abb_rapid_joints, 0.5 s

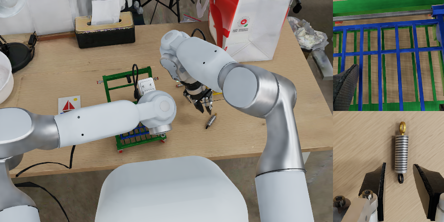R joints 46 86 -118 47 -149 -25 78, 632 -211 55, -5 -35 -94, -60 -74 30, 24. L joints -36 -75 77 -86 -149 0 -72, 624 1 72, 57 11 -81, 16 -99 -2, 80. Camera -122 22 1037, 62 -8 -78, -13 -99 0
T_ROB_R: MoveAbsJ [46.2,86.0,-118.3,47.2,-148.7,-24.6,78.3], vmax, fine, tool0;
T_ROB_R: g_MoveTo 24.0;
T_ROB_L: MoveAbsJ [-35.7,-75.4,77.0,-86.0,-149.3,0.3,-72.4], vmax, fine, tool0;
T_ROB_L: g_MoveTo 80.3;

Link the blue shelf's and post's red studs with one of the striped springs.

T_ROB_R: MoveAbsJ [44.1,85.2,-119.3,47.5,-149.9,-23.8,75.9], vmax, fine, tool0;
T_ROB_R: g_MoveTo 24.8;
T_ROB_L: g_MoveTo 39.8;
